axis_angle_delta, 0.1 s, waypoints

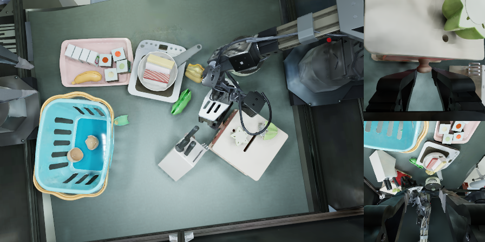R -2 -237 309, -1 64 -76, -100 -2 -1, 42. L 116 143 56, 62 5 -78, 65 -60 47, 23. Camera 143 36 774, -6 1 -100, 13 99 0

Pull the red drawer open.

right position: -0.3 0.8 -0.3; rotation: -0.83 0.48 0.27 1.0; gripper: 4.4
left position: -3.7 -3.8 0.2; rotation: -0.02 -0.26 0.96 0.8; gripper: 0.0
